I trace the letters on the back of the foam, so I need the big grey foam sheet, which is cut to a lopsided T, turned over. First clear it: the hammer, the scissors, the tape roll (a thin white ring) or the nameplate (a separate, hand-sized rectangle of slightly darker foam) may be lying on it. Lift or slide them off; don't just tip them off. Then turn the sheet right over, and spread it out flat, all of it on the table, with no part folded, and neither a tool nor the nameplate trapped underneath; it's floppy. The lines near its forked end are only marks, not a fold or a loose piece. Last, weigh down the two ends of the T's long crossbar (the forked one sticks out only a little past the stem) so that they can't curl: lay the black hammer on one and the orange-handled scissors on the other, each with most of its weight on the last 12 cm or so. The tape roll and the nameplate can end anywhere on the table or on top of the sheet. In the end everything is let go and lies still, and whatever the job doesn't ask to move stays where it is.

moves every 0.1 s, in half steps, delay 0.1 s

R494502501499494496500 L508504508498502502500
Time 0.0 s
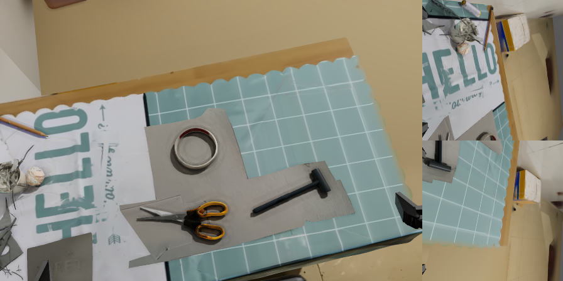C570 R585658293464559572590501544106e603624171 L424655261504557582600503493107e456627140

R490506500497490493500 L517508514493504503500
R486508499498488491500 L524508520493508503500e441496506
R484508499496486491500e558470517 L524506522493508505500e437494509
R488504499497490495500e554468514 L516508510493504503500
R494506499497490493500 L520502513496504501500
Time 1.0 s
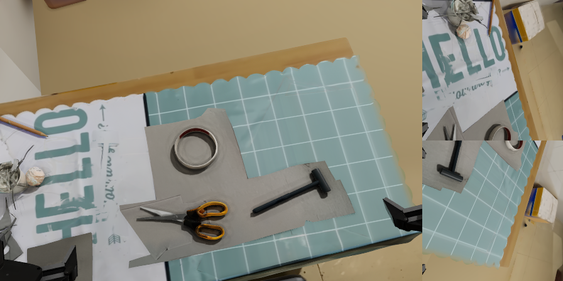C570 R580661293460567562580492560106e619618178 L432660267507567574599506485107e438630148

R490508498496490491494 L521508517493506503500
R486508499496486491495 L524506522493508503500
R484506500498486491500 L524504522495508503500e457518546
R490504500499492496500 L515500516e465504529
R489504502499492496490 L512506513495504503500
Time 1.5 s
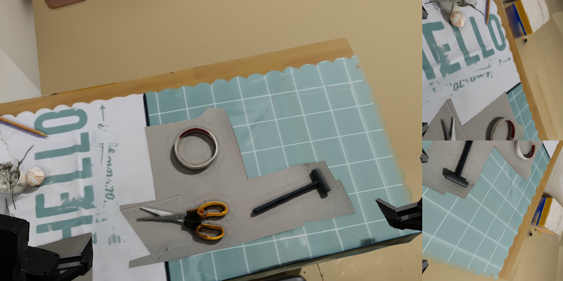C570 R577663293459571557573489567101e626615184 L437662271509571570598507480107e431634157

R487506501497488493490e530488533 L517510516491504502500
R485506501496486491493e535484538 L524506522493506503500
R488508499496488491500 L522504523495506503500e469518559
R490504500499492496500 L515504516496504501500e470502536
R490504500499492496491 L507506514495504503500
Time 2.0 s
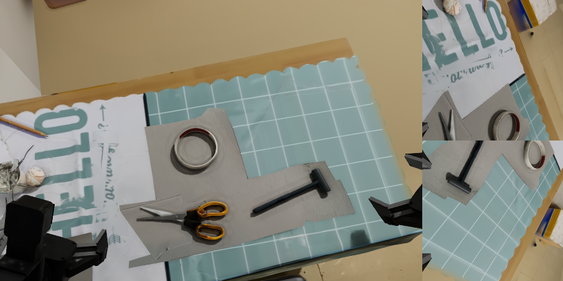C570 R574664293458575551566486574092e632613191 L442664275510575565597508476107e425638168

R488506499498488491491 L515508518493506505500
R485506501498486491493 L522508521493506505500
R485506501498486491500 L520506523493506503500
R492504500497492495500e520486531 L507506514495504503500
R492504500497492495491e519486533 L507506514495504503500
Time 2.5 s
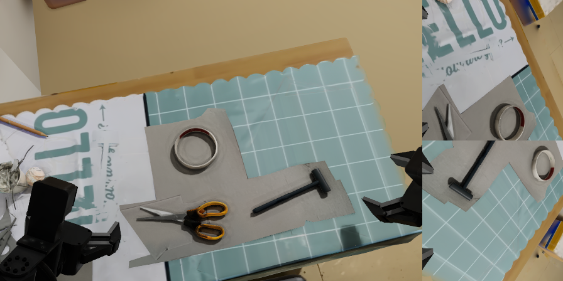C570 R571666293458579546557484580083e637611199 L447666278511579560595509471107e418639181

R491506502498488491491 L519510514493506503500e465486548
R487508501498488491493 L516510520491506504500e465484556
R487508501498488491500 L518510520491506504500
R492506500497492493500 L511506517
R492504500497492493490 L515506514496504501500e473478531
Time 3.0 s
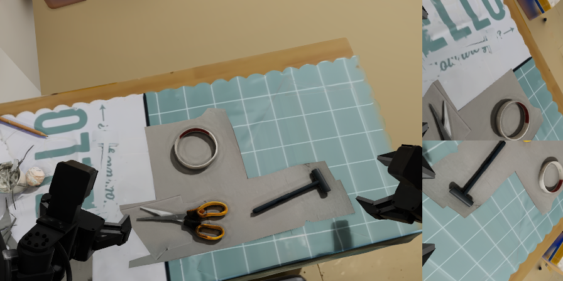C570 R569667293460582540548482586074e641608209 L451668282510583555594510467107e412637193

R488506499497488493491 L519510514493504503500e462468541
R485506501497486493494 L517512518491506504500
R487508501498488491500 L520512519491506504500
R492504500499492494500e510482537 L512506513495504503500e476472534
R492504500497492495490e510478539 L514506511496504501500e472468533
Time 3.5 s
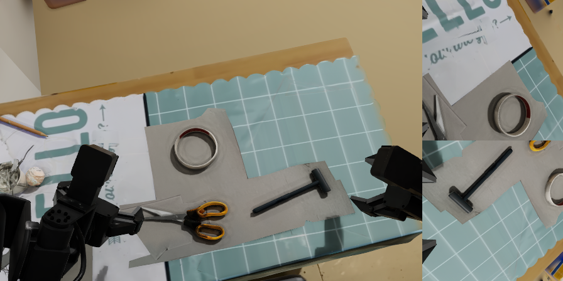C570 R566669293462586534539481590066e643606219 L455670286511586549592509463107e408633203

R491506502497488493490 L513508515493506505500
R489506504498488491493 L520510519491506504500
R487508501498488491500 L522510521493506505500e494482554
R493504503499492494500 L513506513495504503500e484472533
R493504503497492493490 L510506512495504503500
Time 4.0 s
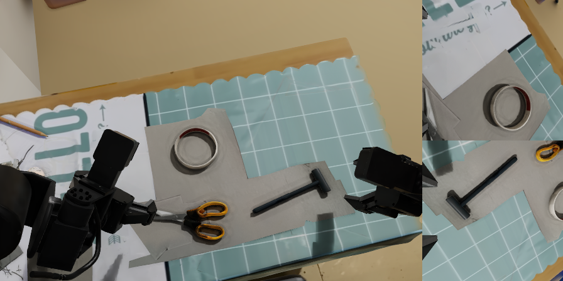C570 R563670293464589529529481594057e644601231 L460672289511589543590509458107e405629214

R489506502498488491490 L515510516493506503500
R489506506498486491494 L521510517491506502500e503484550
R489506504498488491500 L520508519493504505500e499476551
R495502505499492494500e496474538 L509506514495504505500
R493502505499492494490e493504523 L513506513495504503500
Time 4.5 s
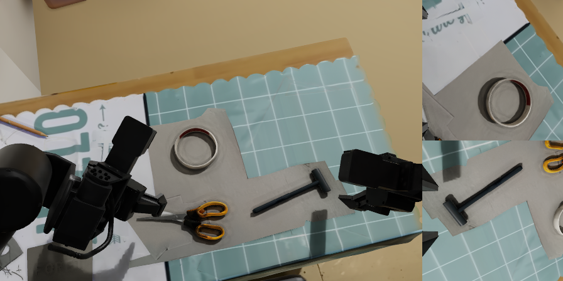C570 R561672293468592523518482597048e644596243 L464675293510592537588509454107e405625224

R490504506500490492490 L517508516493504503500
R481502502499488494493 L520510519491506502500e508480547
R480502500497486495500 L520510519491506504500e506472548
R486502499498490498500 L509504514497504505500
R487504501499492496495 L513506513497504503500
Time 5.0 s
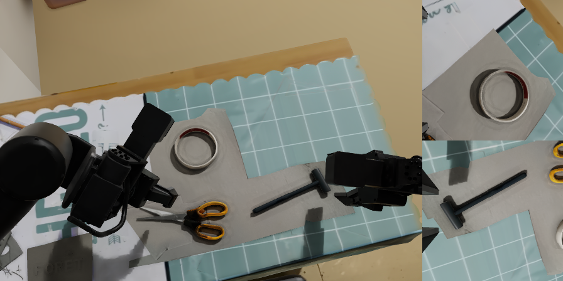C570 R559673293472594518508483598039e640601248 L469677296509595531586508449107e408622234

R487506501497490493495 L517508516493504503500
R482506498497488493500 L520510519491506502500e515478544
R485506501498488491500 L518510520493506505500e513470546
R490504500497492495500 L509504514497502505500
R489504502497490495500 L514504511495502503500
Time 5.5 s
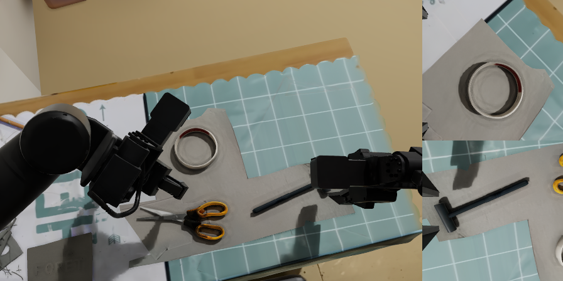C570 R556675293477596514498485599035e637606253 L473679300508596525583507445107e412618243

R487506501497488493500 L515508516493504503500
R484506500498488491500 L520510519491506502500e522474542
R485506501498488491500 L520510519491506504500e521468544
R489504502499492496500 L507504516497504505500
R491504502497492495500 L512506513495504503500
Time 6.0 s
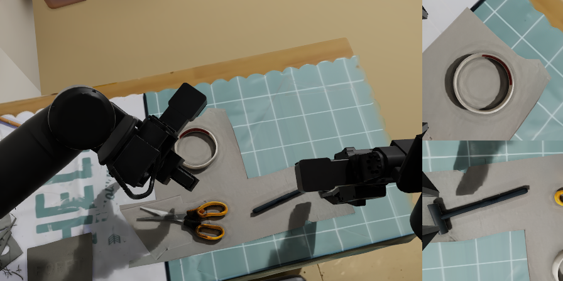C570 R553676293482598510487488598035e633607260 L478681304507598519581506442107e417614251

R489506502497488493500 L515510516493504505500
R485506501498486491500 L520508519493506505500e528470539
R488508499498486491500 L518508518493506503500e526464539
R491504502499492494500 L506504518
R491504502499494496500 L507504514495502503500
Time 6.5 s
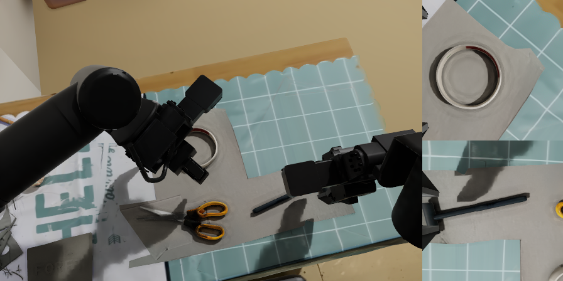C570 R551678293487599506477491597035e629607266 L482683307505599513578504438107e423610259

R489504502497492495500 L512506513493504503500
R489506502497490493500 L513506515495504503500e527468528
R491504502499490494500 L512506513495502503500e523464527
R492504500499492496500 L505504515497502505500
R493504503499494496500 L508506512497502503500
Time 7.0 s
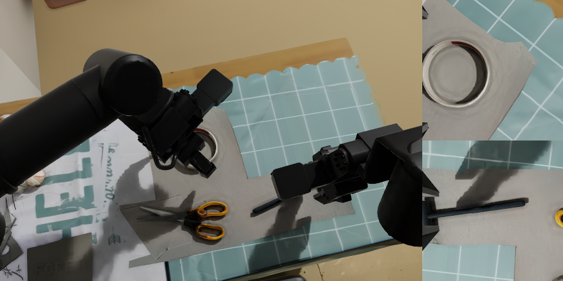C570 R549679293492600503470494595035e625606271 L486685310504600508576502436107e429605264

R494502501499494496500 L507504508497502503500
R494502501499494496500 L507502508497502503500e517472516
R494502501498494498500 L506502510498502502500e517466518
R496502501498496498500 L499502512499504504500
R496502501498496498500 L500504508
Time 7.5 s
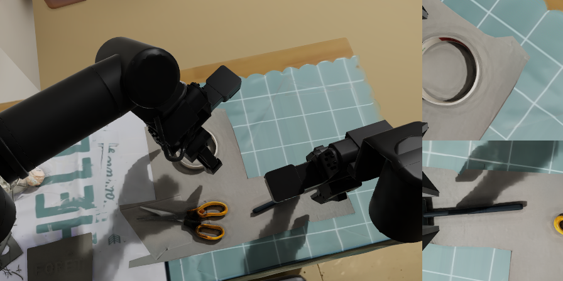C570 R547679293495600502465497594035e623606273 L488686312503600505575501434107e434601268

R496504501501496496500 L505502505498502502500
R496504501501496496500 L505502507e518480512
R496502499498496498500 L505502507498500502500e518476512
R496502501498496498500 L500502508497502503500
R496502501498496498500 L502504509
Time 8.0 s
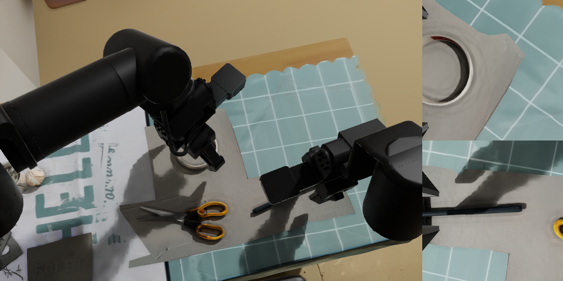C570 R546680293497600501462498593035e621606276 L490686313502600502574500433107e438598270

R494502501498494498500 L504502509498502502500
R495502503498494498500 L505502507
R496502501501496496500 L505502507499502504500
R496502501 L503502505e519480508
Le511480506
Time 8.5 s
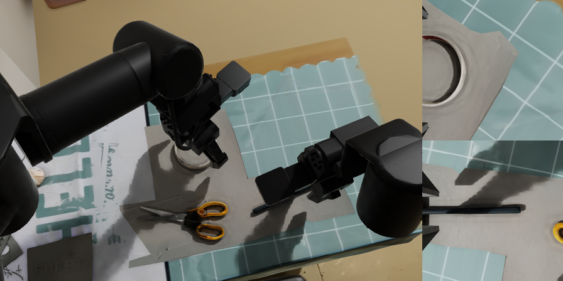C570 R545680294500600500459499591035e619605277 L492687314501600500573500431107e442597272

L492500507
hold
hold
hold
R500512500 L500504502
R500522500 L500508502
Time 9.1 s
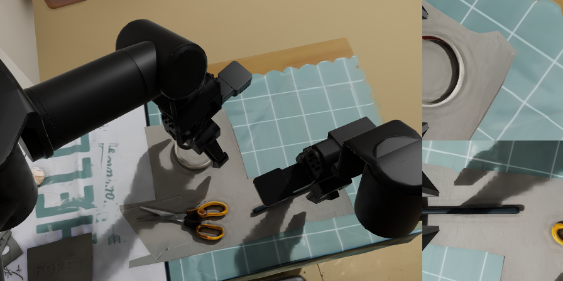C570 R545681294500600501459499591035e618606278 L491688315500600501573501431107e443595273

R501526496 L500512500
R501524496 L500514498
R501522496 L501512496
R498516498 L501508496
R498512498 L500510498
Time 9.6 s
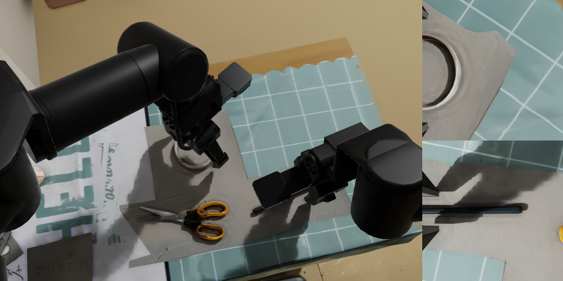C570 R545686294500600501459499591035e618608277 L491689315500600501573501431107e444595273

R498512498 L500514498
R500510498 L500512498
R500508498 L498510498
R500506498498498500465 L500506498498500500468
R498504498498498500465 L501504496498500500468
